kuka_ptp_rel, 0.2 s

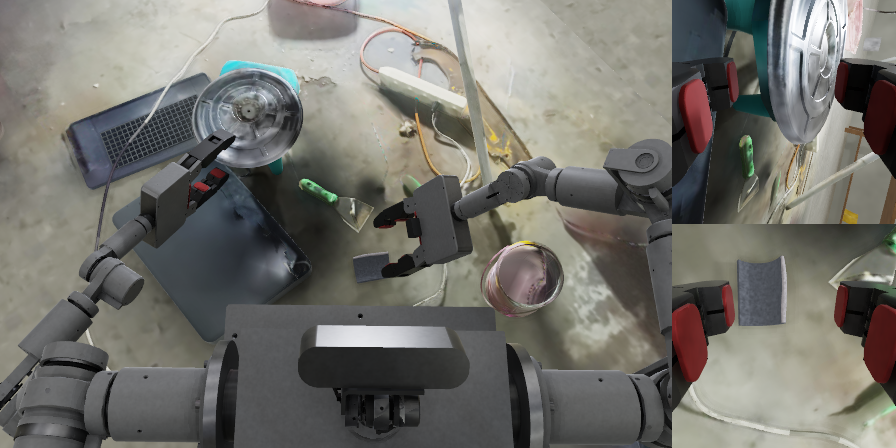R joints -10 85 -44 -62 138 29 -71, 379 -79 95, -2 45 -89, 99 14 5, 106. L joints -73 -55 115 -105 -19 14 -93, 594 336 167, 76 -42 -50, 41 -29 87, 106. Camera 3 46 1489, 30 0 -95, 1 -100 0

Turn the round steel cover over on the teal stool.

R: PTP_REL {A1 -0.56, A2 0.32, A3 0.58, A4 1.51, A5 0.48, A6 1.37, A7 -0.99}
